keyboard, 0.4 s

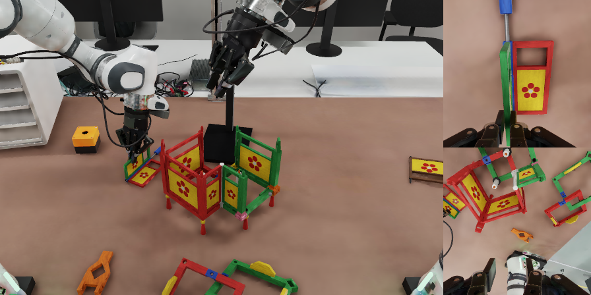R -11 395 767, -45 86 -24, 46 0 -89, 38. L -276 747 964, -17 96 -21, 89 6 -45, 7. Camera 817, 0 59 81, 100 -1 0

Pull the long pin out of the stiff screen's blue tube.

R> x1 L> r19 x7
